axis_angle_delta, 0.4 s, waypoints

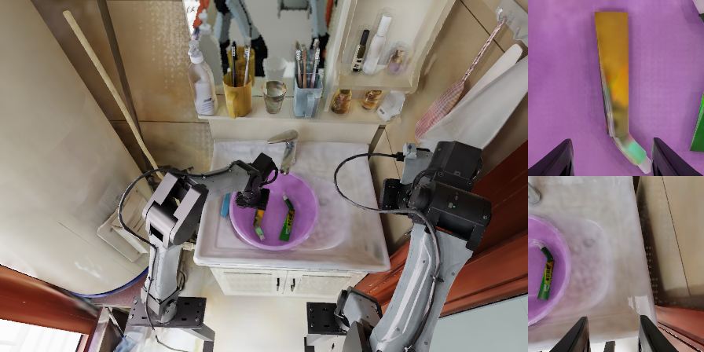R 207 -307 348, 61 -6 -79, -10 -99 0, 31. L 348 19 24, 17 -7 -98, -19 -98 4, 50. Camera -121 -35 873, 57 3 -82, 4 -100 -1

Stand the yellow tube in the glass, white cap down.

right position: -0.3 0.2 0.2; rotation: -0.11 -0.65 0.75 1.9; gripper: 3.2
left position: -0.2 -0.5 -0.6; rotation: 0.54 0.51 0.67 0.7; gripper: 5.1
